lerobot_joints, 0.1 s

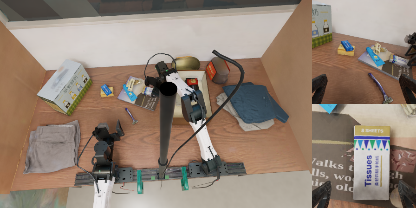R joints 22 145 126 -54 -20 -50, 497 5 57, 14 40 -90, 96 -27 3, 82. L joints -3 2 0 -7 -3 -12, 239 250 173, 99 1 -16, 4 -98 19, 94. Camera -104 18 1007, 47 -2 -88, -6 -100 -2
{"right_j1.pos": 22.2, "right_j2.pos": 145.0, "right_j3.pos": 125.8, "right_j4.pos": -53.7, "right_j5.pos": -19.5, "right_j6.pos": -50.4, "right_grip.pos": 87, "left_j1.pos": -3.0, "left_j2.pos": 1.8, "left_j3.pos": 0.2, "left_j4.pos": -7.5, "left_j5.pos": -2.7, "left_j6.pos": -11.7, "left_grip.pos": 100}

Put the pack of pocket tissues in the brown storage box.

{"right_j1.pos": 22.9, "right_j2.pos": 148.7, "right_j3.pos": 130.3, "right_j4.pos": -54.3, "right_j5.pos": -20.4, "right_j6.pos": -49.2, "right_grip.pos": 88, "left_j1.pos": -3.0, "left_j2.pos": 1.8, "left_j3.pos": 0.2, "left_j4.pos": -7.5, "left_j5.pos": -2.7, "left_j6.pos": -11.7, "left_grip.pos": 100}
